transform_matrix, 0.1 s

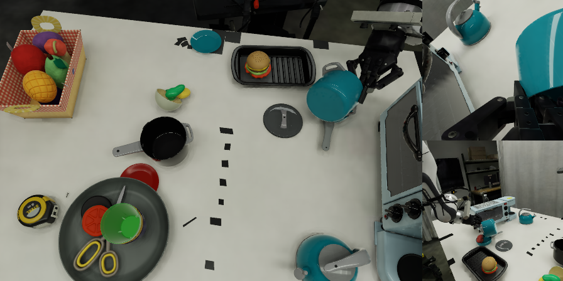R 585 128 120, 78 -37 -50, -60 -65 -46, 7. Camera 969 -234 676, -43 0 -90, -1 100 0
matrix: 0.158 -0.603 0.782 0.585 -0.665 -0.650 -0.367 0.128 0.730 -0.462 -0.504 0.120; gripper: 0.007

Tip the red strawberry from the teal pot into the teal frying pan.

matrix: 0.281 -0.695 0.662 0.605 -0.803 -0.547 -0.235 0.106 0.525 -0.466 -0.712 0.146; gripper: 0.000
